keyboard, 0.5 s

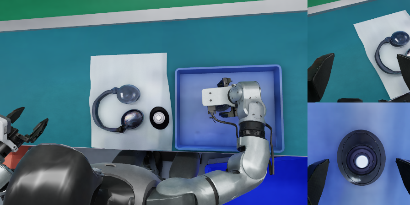R 53 819 80, -32 95 -1, -2 0 100, 82. L -477 623 25, 33 60 73, 92 -3 -39, 82. Camera 850, -20 98 9, 98 20 0

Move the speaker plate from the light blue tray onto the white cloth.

R> a1 f10 w1
